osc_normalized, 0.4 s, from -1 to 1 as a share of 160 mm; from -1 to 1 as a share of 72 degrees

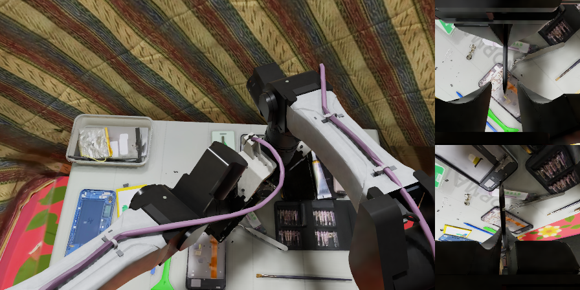R 311 -40 91, -11 9 -99, -71 -70 2, 5. L 263 10 92, 42 -40 -81, -70 -71 0, 38. Camera 38 22 784, 46 1 -89, 4 -100 1

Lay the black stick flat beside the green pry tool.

[-0.001, 0.001, 0.003, 0.000, 0.003, -0.001, 1.00, 0.000, -0.001, -0.004, 0.002, 0.005, 0.000, 0.23]
